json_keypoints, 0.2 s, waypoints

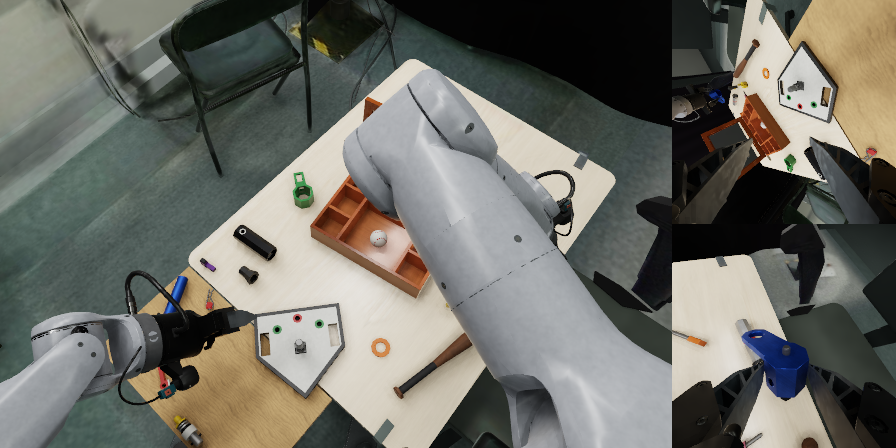R 223 -535 113, -16 -52 -84, -99 6 14, 42. L 360 13 170, 3 -74 -67, 30 64 -70, 66. Camera 91 -19 902, 41 -23 -88, -48 -88 0
{"right": {"points": [241.8, -472.3, 213.8, 253.7, -536.6, 108.5, 192.6, -532.8, 117.5]}, "left": {"points": [356.4, 102.5, 249.7, 373.0, 40.8, 139.4, 347.0, -14.5, 200.0]}}

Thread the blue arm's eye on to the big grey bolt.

{"right": {"points": [256.0, -432.8, 231.4, 248.8, -485.2, 123.2, 229.0, -483.7, 125.6]}, "left": {"points": [358.4, 117.3, 254.3, 376.1, 40.8, 153.5, 350.1, -6.2, 222.7]}}
